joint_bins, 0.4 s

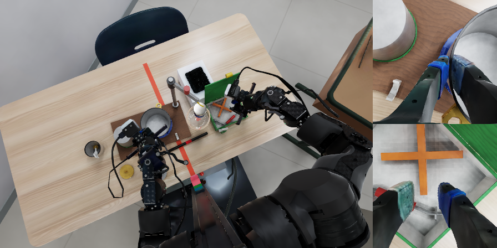R joints 11 57 -37 76 41 28 -31, 270 -254 66, 32 28 -91, 67 -75 1, 20. L joints 3 -1 20 96 -9 34 46, 307 98 102, 64 6 -76, 26 -96 14, 3. Camera 144 1 770, 18 -8 -98, -41 -91 0

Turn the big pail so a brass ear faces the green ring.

130 126 126 124 126 131 129 55 128 128 128 128 128 128 128 0
